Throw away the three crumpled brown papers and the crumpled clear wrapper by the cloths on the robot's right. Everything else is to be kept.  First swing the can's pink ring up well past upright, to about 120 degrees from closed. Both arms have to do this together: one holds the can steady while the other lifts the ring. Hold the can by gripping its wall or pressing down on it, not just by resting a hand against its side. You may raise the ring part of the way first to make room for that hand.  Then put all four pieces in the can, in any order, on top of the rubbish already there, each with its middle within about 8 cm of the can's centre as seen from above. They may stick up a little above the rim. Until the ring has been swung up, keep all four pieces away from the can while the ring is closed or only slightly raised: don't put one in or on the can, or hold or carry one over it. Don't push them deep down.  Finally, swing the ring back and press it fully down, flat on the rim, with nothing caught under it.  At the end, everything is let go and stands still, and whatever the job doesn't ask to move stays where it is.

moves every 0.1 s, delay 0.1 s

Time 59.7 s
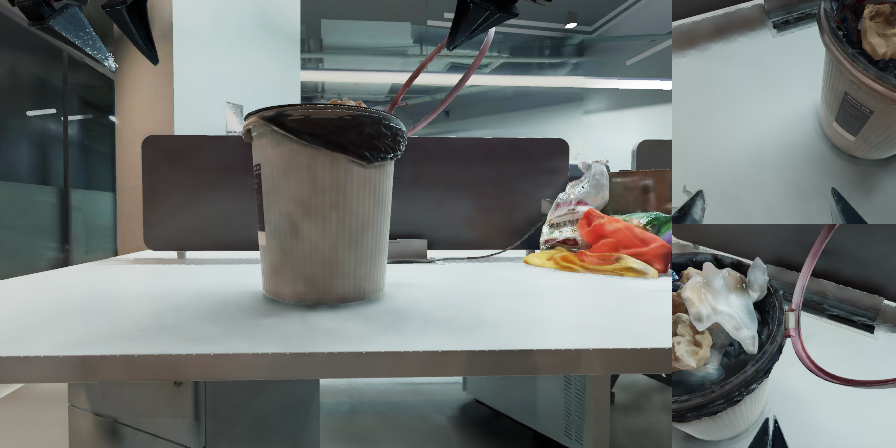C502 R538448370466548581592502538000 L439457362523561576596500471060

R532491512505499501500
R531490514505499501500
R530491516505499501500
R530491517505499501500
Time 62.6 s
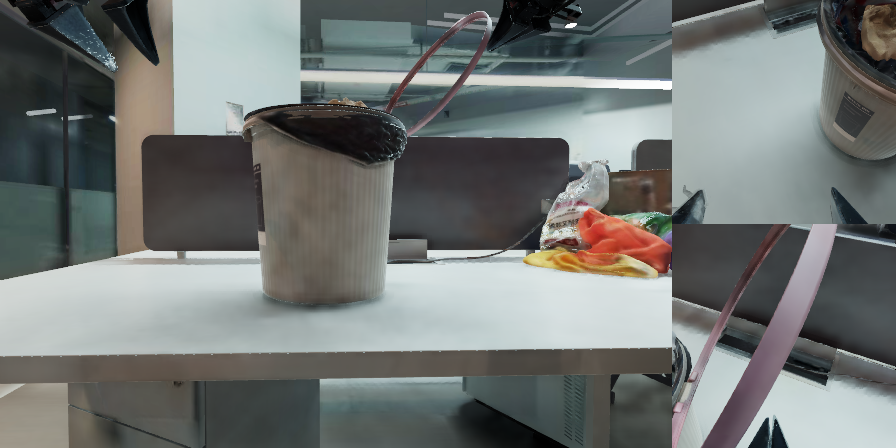C502 R559436394463534587592501538000 L439457362523560576596500471060

R471483486
R471485485
R471488485
R471490485
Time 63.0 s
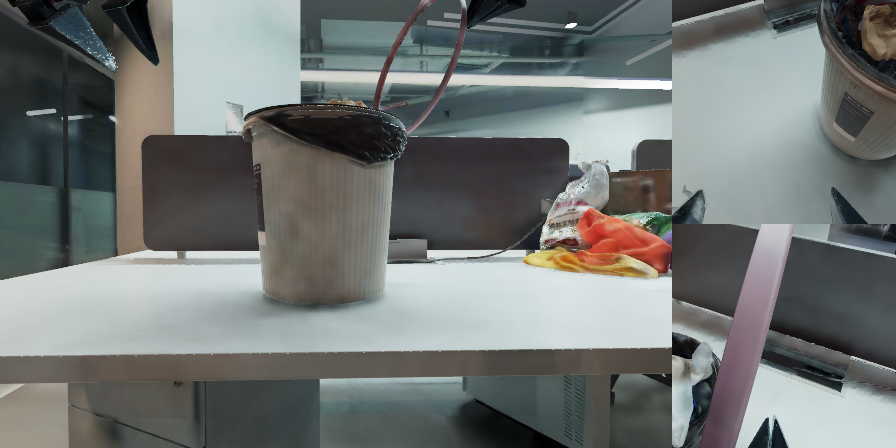C502 R547431389463534587592501539000 L439457362523560576596500471060

R470493485
R470495485
R470499486
R470503486
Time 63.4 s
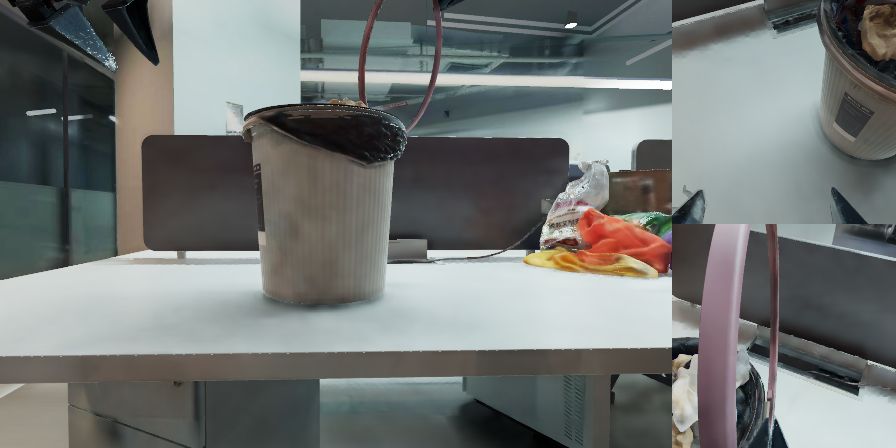C502 R534428384463533587592500539000 L439457362523560576596500471060

R470506487
R472507487
R473509488
R474511488
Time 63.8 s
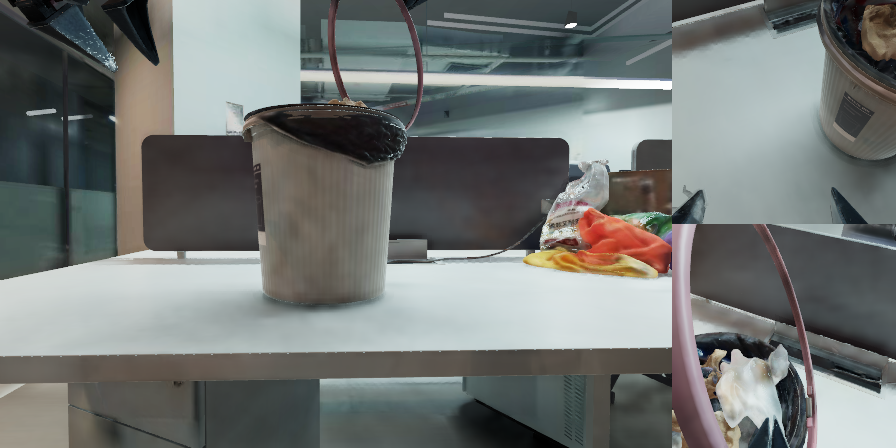C502 R522432378463534586592500540000 L439457362523560576596500471060

R474513489
R475514490
R477516490
R479518491
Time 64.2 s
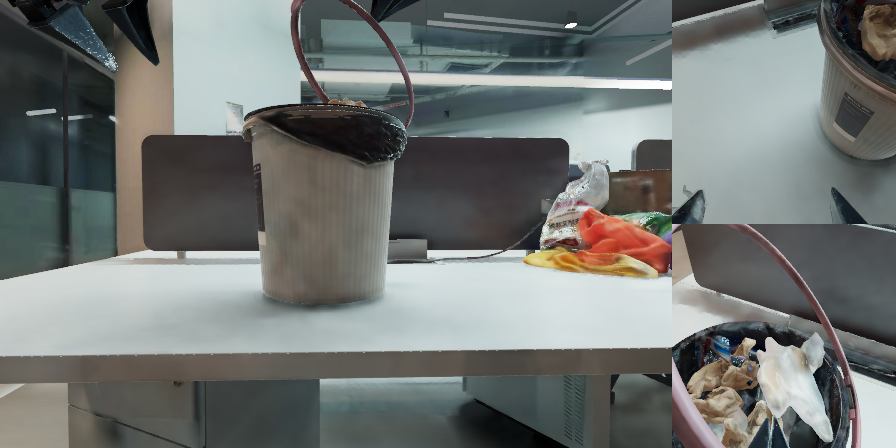C502 R511439374463535586592500540000 L439457362523560576596500471060

R481520492
R482521493
R484522493
R486523494
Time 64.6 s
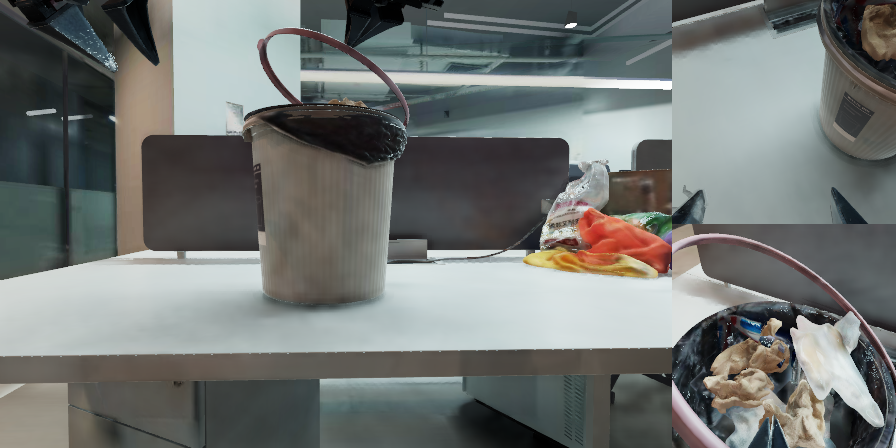C502 R502449370463535586592499540000 L439457362523560576596500471060

R489526496
R490527497
R492522498
R494518499
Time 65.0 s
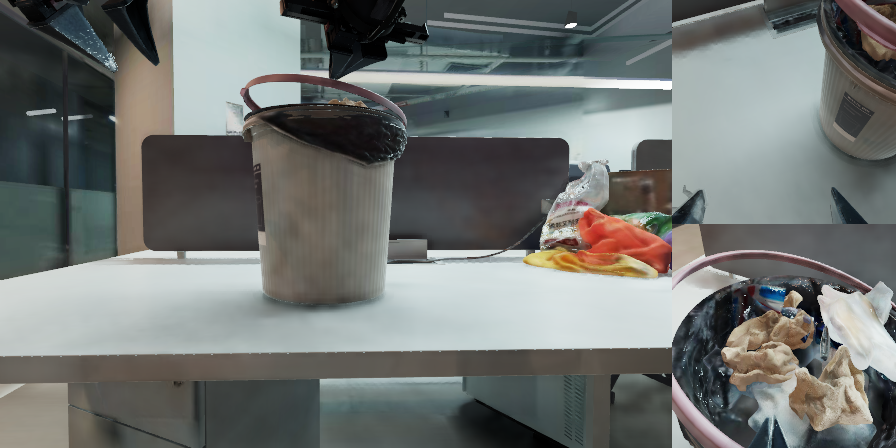C502 R498460367463535586592499540000 L439457362523560576596500471060

R497515500
R499514501
R501512502
R501510502
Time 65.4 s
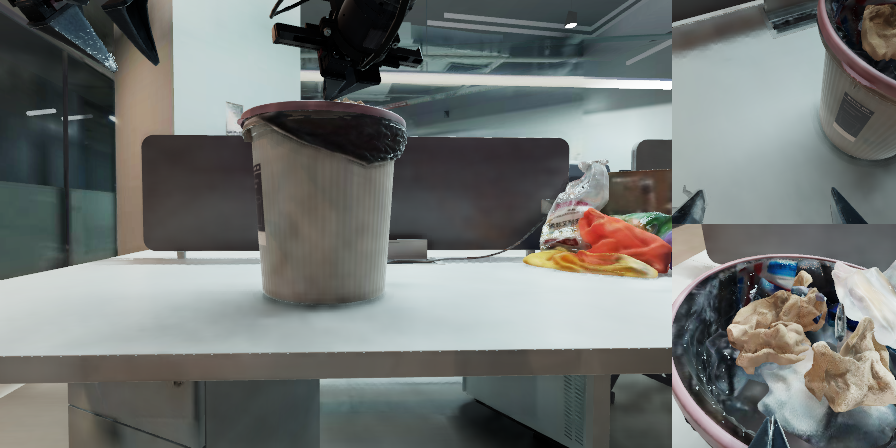C502 R496466367463534587592500539000 L439457362523560576596500471060

R501510501
R501512501
R502512500
R502512500498501498500
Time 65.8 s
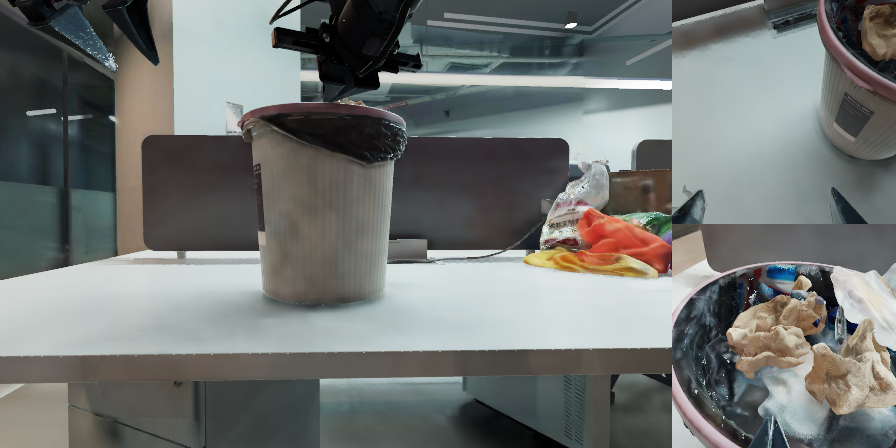C502 R496466367463530588592501539000 L439457362523560576596500471060

R503498497497501497500
R504484495497501497500
R508476486498501498540
R512469478500501500540
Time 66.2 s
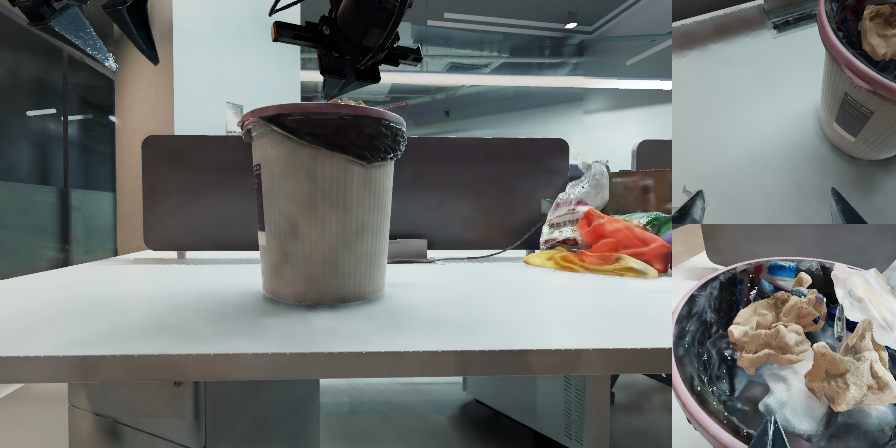C502 R497464366463534587592500539005 L439457362523560576596500471060

R512474476500501500537
R511480478500501499518
R507490488500501499506
R504497496
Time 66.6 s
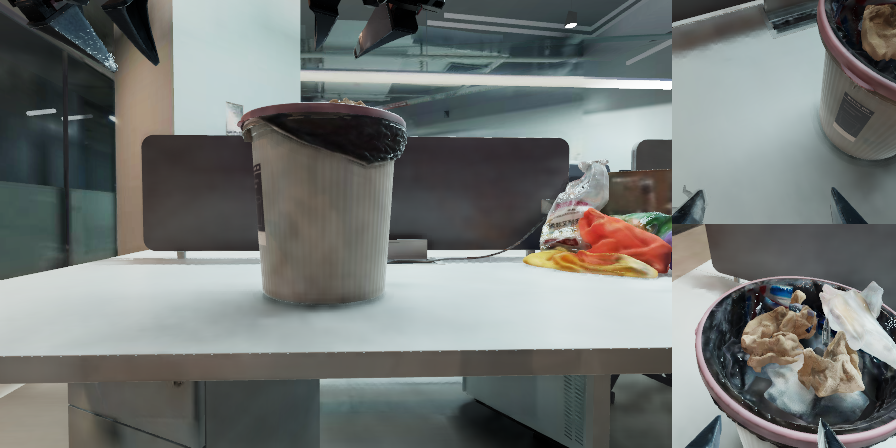C502 R500454357463533587592500539047 L439457362523560576596500471060

R503500500
R502500500
R502500500
R502500501
R502500500
R502500500
R502500500
R502499500
R502500500
hold
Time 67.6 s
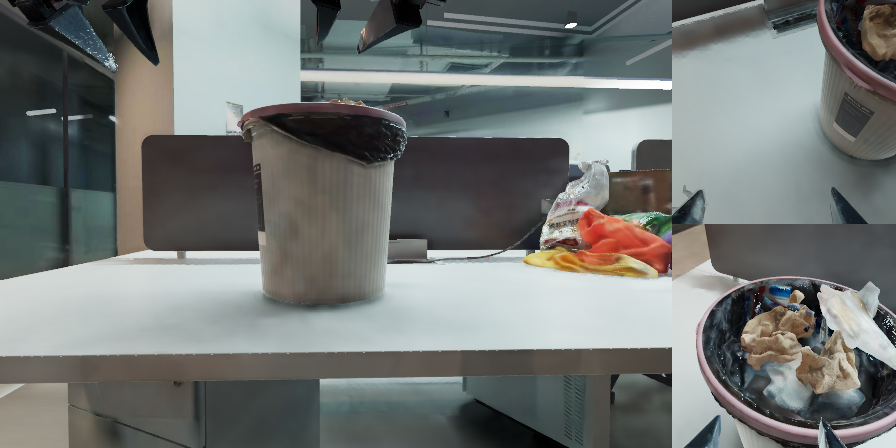C502 R500454357463533587592500539048 L439457362523560576596500471060

hold
hold
hold
hold
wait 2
